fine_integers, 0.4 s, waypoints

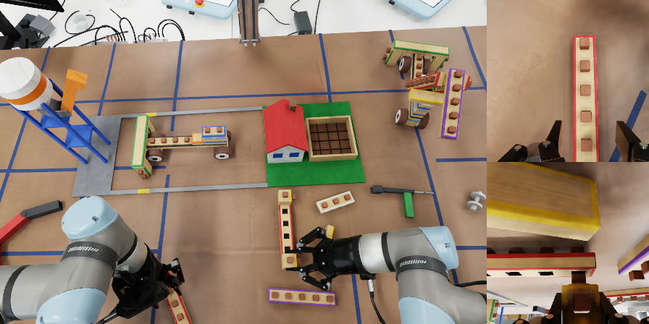R 279 -90 60, 0 82 -57, -100 -1 0, 32. L 204 194 63, -37 -20 -91, -47 88 -1, 52. Camera 192 -19 828, 41 5 -91, 0 -100 -5
27921,-8984,5978,-16467,16354,8590,3172,20384,19407,6340,6538,-26372,1519,5193

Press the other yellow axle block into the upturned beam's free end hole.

27911,-8986,5372,-16443,16385,8601,31,20338,19418,6355,6514,-26356,1509,5188
